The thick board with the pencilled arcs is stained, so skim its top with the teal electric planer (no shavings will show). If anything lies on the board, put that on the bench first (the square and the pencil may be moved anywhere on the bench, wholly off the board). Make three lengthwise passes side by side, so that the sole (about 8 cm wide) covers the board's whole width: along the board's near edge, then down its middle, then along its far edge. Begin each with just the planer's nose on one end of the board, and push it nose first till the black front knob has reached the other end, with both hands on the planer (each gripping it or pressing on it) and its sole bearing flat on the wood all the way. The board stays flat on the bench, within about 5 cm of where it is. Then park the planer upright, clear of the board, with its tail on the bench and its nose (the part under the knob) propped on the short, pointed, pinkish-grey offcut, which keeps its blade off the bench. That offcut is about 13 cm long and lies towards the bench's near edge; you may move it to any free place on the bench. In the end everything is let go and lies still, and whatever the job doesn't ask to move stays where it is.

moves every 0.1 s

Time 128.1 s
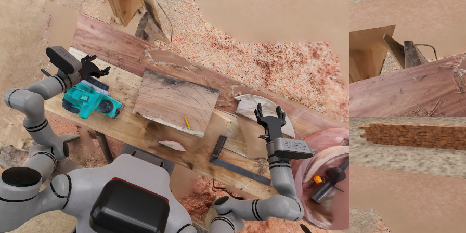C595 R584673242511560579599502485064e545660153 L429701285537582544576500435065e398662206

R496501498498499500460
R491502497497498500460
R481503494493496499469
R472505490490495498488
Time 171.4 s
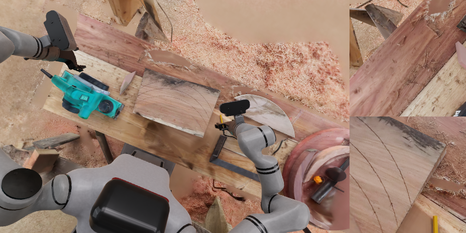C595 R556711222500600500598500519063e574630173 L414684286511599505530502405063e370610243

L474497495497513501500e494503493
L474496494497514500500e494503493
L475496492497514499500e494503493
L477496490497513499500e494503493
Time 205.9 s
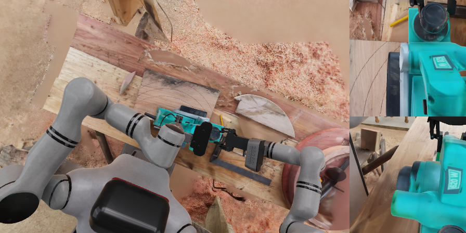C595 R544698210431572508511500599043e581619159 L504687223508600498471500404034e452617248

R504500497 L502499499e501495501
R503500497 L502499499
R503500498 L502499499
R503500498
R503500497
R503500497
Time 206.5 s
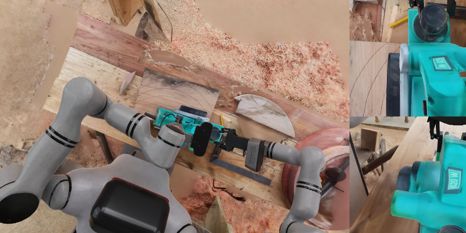C595 R544698210431572508511500599043e581619159 L504687223508600497471500404034e452616248

R504500498
R503500498
R503500497
R503501497
R503501498
R503500498499499499514 L500500500500500501511
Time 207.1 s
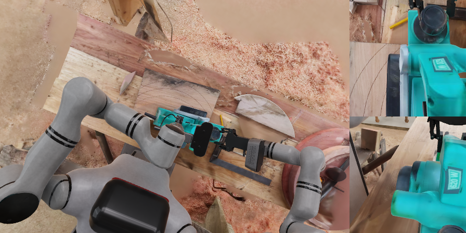C595 R544698210431572508511500599043e581619159 L505687223509600497471500404035e452616249

R503500498499499499509 L500500500500500501511
R502501498499500499507 L499501500500500500508
hold
hold
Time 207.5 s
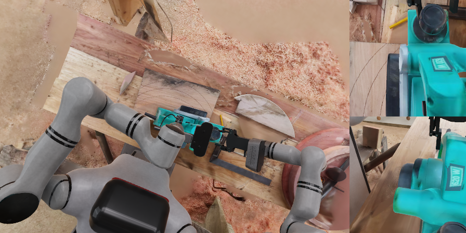C595 R545698209432573507511500599052e581618159 L504687223509600497470500404044e452616249

hold
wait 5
R499500501500501500500
R497500501500503500500 L499501500
R495501502500505499500 L497502501
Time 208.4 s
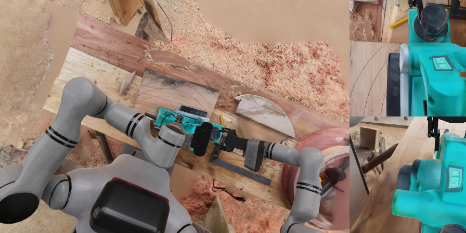C595 R544698209432573509514501599052e581618158 L504688223508600498471500404044e452617249

R495501503500507499500 L495502502
R495501504501508499500 L493503503
R495502503501508499500 L492504504
R494502504500507499500 L492504504
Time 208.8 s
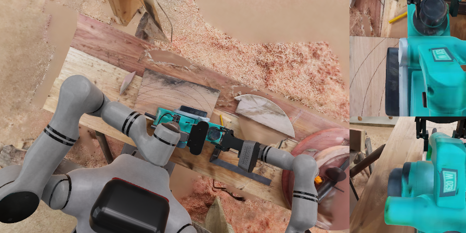C595 R541699211434574516524501597052e582617152 L501689224508600497470500404044e449618250

R494501504500507499500 L492504504
R495501503500507499500 L493504504
R496502502500507498500 L494503503
R497502503500506498500 L497502502
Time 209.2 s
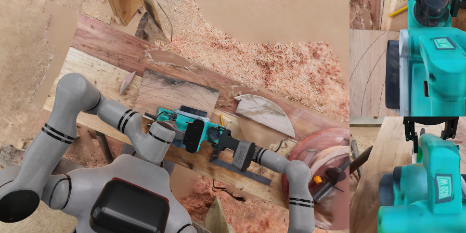C595 R538699212437575522533501594052e582616148 L499690225508600497471500404044e447619251

R497501502500505499500 L498501502
R499501501500502500460 L500500502500500500460
R500501500500500500460 L500500501500500500460
R501501501501500499460 L500500501500500500467
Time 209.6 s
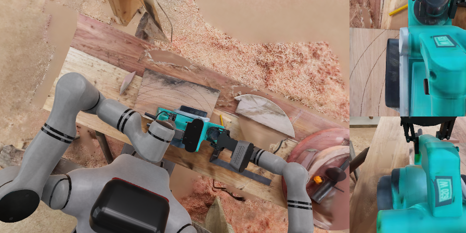C595 R538700212438575523535501593041e582616146 L498691225508600497471500404034e446619251

R501501502501501499460 L501500501500500500467
R502501502500501500460 L501500501500500500467
R502500502 L501499501
R501499502 L501498501
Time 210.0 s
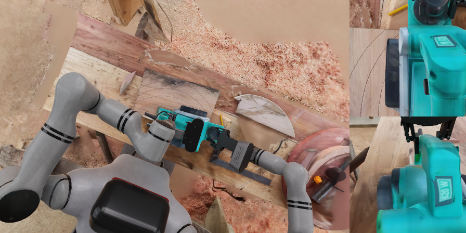C595 R538700212438575523535501594041e582615146 L498691225508600497470500405034e447619251

R501496501 L500495501
R501493501 L500492501
R501489502 L500489501
R501487502 L500487501
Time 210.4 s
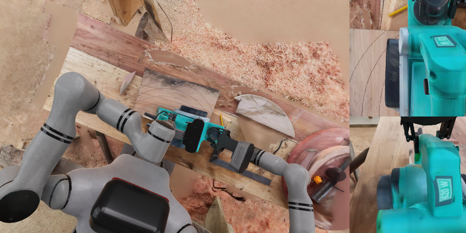C595 R538698212438575523536501593041e582614146 L498689225508600497470500405034e446618252

R496488505 L495488504
R491490507 L490489506
R490491508 L488492507
R489494508 L488495506
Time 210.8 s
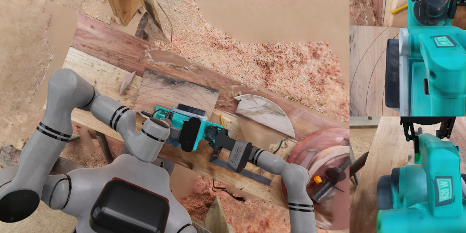C595 R534695214438575523536501593041e583613147 L495686227508600497470500405034e444617253

R488497508e499505503 L487497507
R487497509e499506504 L486497508
R487497509 L486497508
R487497510 L486498508
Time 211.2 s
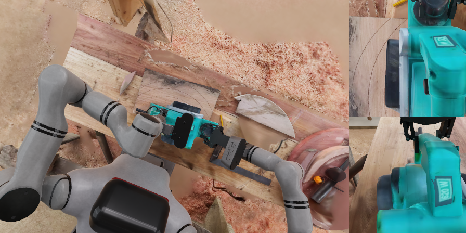C595 R529695217438575523536501593041e583614149 L490685230508600497470500405034e439617256

R490498508 L489498506
R490497508 L489498506
R488497508 L487498507
R486497509 L485497508
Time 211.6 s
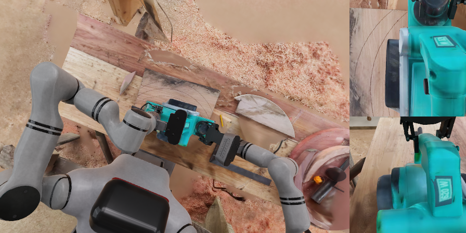C595 R525695219438575523536501593041e583615151 L486685232508600497470500405034e434618257

R486497509 L485497508
R487498510 L485497508
R487498509 L486498508
R487498509 L486498508
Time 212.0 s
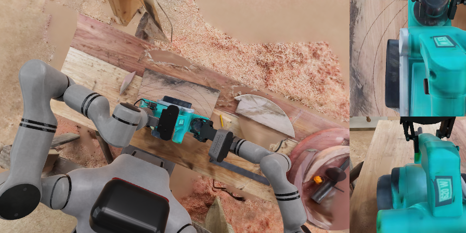C595 R520695222438575523536501593041e582616155 L481685235508600497470500405034e428618259

R490498508 L488498506
R489497508 L488497507
R488497508 L487497507
R487498509 L485498508
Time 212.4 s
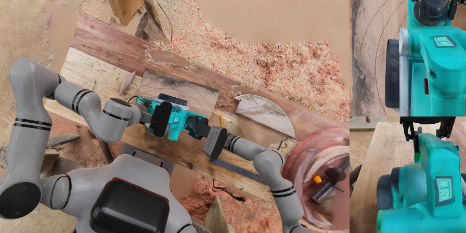C595 R515695225438575523536501593041e582616158 L476685238508600497470500405034e423618260

R487498509e497507509 L485498508
R487498509e497507509 L485498508
R487498509 L485498508
R487498510 L485498508
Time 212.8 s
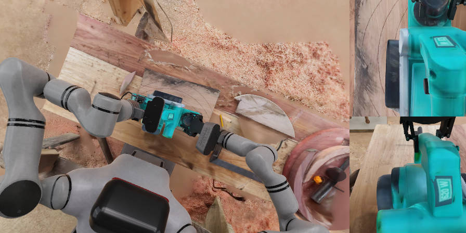C595 R510695228438575523536501593041e581618162 L471685241508600497470500405034e417618260

R488498509 L487498507
R488498508 L487498507
R487498509 L486497507
R487498509 L485497508
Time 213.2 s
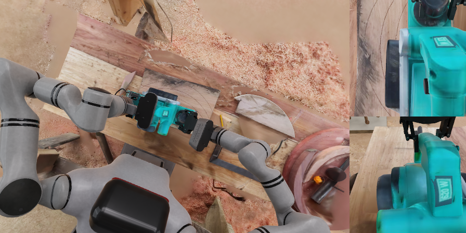C595 R505695231438575523536501593041e580619167 L466685244508600497470500405034e411618260

R487498509 L486498508
R487498509 L486498507
R487498509 L485498507
R487498509 L485498508
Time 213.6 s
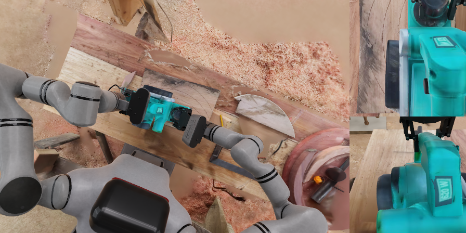C595 R500695233438575523536501593041e578620171 L461685247508600497470500405034e405618259

R489498508 L487498507
R488498508 L487498507
R488498509 L486498508
R487498510e493507510 L485497508
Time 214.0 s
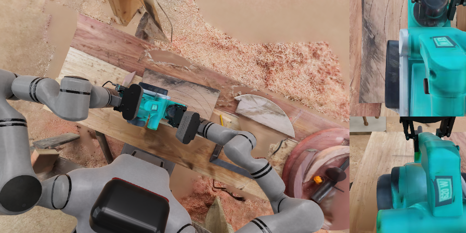C595 R495695236438575523536501593041e576620176 L456685249508600497470500405034e399617258

R487498509e493507510 L485497508
R487498509 L485498508
R488498509 L486498508
R487498509 L486498508
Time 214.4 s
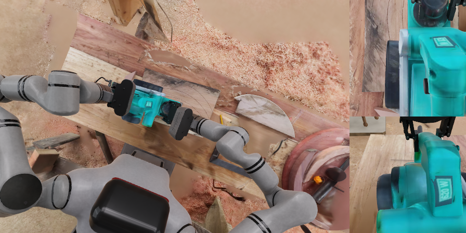C595 R490694239438575523536501593041e574622180 L451684252508600497470500405034e393617257

R488499508 L486498507e488502495
R488499508 L486498507e488502494
R488498509 L486498507
R488498509 L486498508
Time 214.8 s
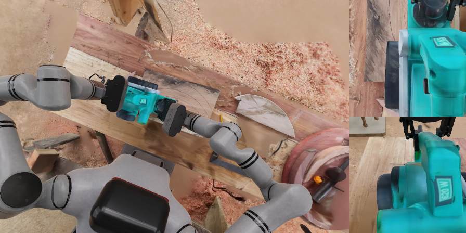C595 R485694242438575523536501593041e571623185 L446684255508600497470500405034e389617255

R488498509 L486498508
R487498509 L485498508
R487498509 L485498508
R487498510 L485498508
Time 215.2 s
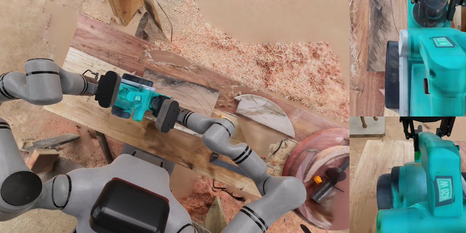C595 R480694245438575523536501593041e567623189 L441684258508600497470500405034e384616252

R488498509 L486498508
R488498508e490506508 L486498508
R488499509e490506508 L486498507
R487498509 L485497508
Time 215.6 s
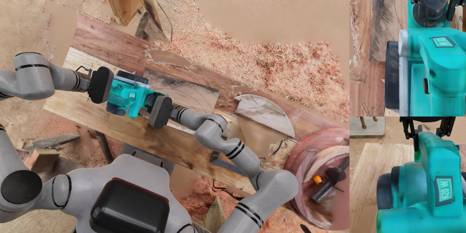C595 R475695248438575523536501593041e564625193 L435684261508600497470500405034e380615250

R487498509 L485497508
R487498509 L485498508
R487499509 L485498508
R487498509 L486497508
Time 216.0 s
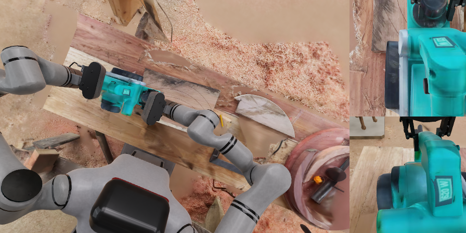C595 R469694251438575523536501593041e559625197 L430684264508600497470500405034e376614248

R492498507 L490497506
R492499507 L490498506
R491499507 L489498507
R489498508 L488497507
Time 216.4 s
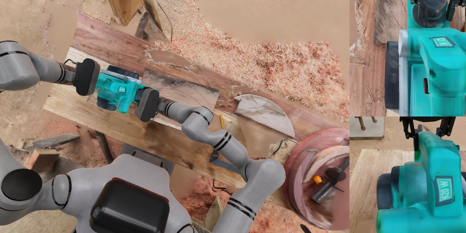C595 R465695253438575523536501593041e556625199 L426684266508600497470499405034e374613246

R490498507 L488497506
R491498507 L489497506
R493498507 L491498506
R495498506 L493497505
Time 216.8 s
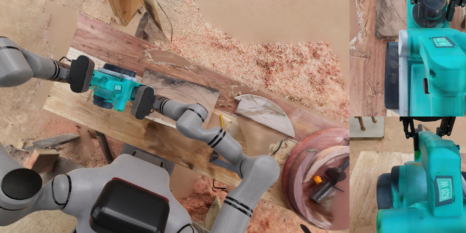C595 R462695255438575523536501593041e553625202 L423684267508600497470499405034e372613244

R496499505 L494498504
R496500505 L494500505
R496501505 L494501505
R496501505 L494500505
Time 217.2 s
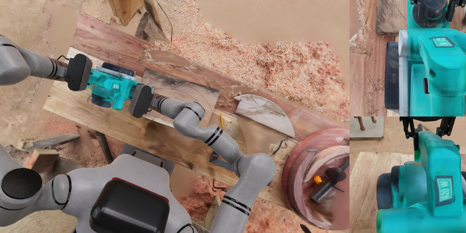C595 R460696256438575523536501593041e551626203 L421685269508600497470499405034e371613243

R496501505 L494500504
R497500504 L495499504
R499501503 L497500503
R500502503 L498501502
